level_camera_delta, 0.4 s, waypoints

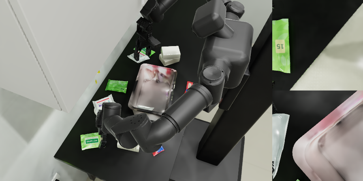R 42 1040 1025, -2 99 -10, -81 -8 -58, 70. L -191 1151 529, -27 96 -5, 16 0 -99, 108. Camera 1167, 1 80 60, 100 -1 0

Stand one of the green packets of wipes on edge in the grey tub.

R520430430466533490478 L500499499500501500499
